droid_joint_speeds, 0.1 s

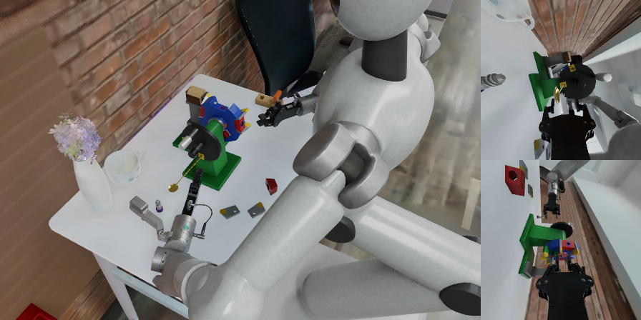R joints 43 67 -109 -90 -51 2 -68, 320 -164 128, 49 87 11, -22 0 98, 20. L joints -34 51 82 -72 -113 21 -58, 384 108 95, 31 -95 2, -18 -4 98, 50. Camera -76 710 983, 32 -60 -73, -88 -47 0

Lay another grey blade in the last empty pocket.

[0.00, 0.00, 0.00, 0.00, 0.00, 0.00, 0.00, 0.71, -0.24, 0.00, 0.09, 0.01, 0.58, -0.14, -0.05, 0.20]
